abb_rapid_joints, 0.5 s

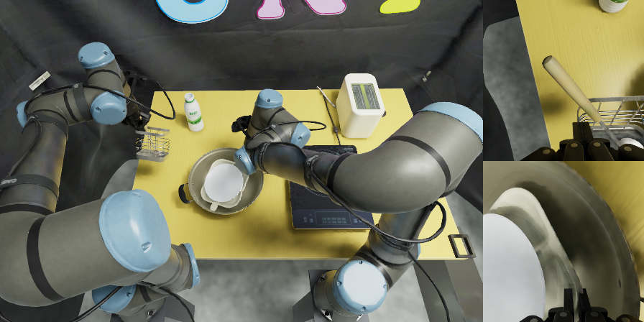R joints -50 -104 -116 -51 108 2, 421 -27 76, -18 23 -96, 57 -77 -29, 8. L joints -70 -84 -109 -73 89 29, 477 325 243, 9 -2 -100, -17 -99 0, 3. Camera -118 -33 999, 53 2 -85, 0 -100 -2
T_ROB_R: MoveAbsJ [-50.2,-103.7,-115.9,-50.9,107.8,2.4], vmax, fine, tool0;
T_ROB_R: g_MoveTo 7.7;
T_ROB_L: MoveAbsJ [-70.5,-84.2,-109.2,-72.9,89.0,29.1], vmax, fine, tool0;
T_ROB_L: g_MoveTo 2.8;

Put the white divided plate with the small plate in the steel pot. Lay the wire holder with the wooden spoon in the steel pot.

T_ROB_R: MoveAbsJ [-47.5,-103.8,-117.0,-49.5,102.8,5.2], vmax, fine, tool0;
T_ROB_R: g_MoveTo 0.0;
T_ROB_L: g_MoveTo 0.2;
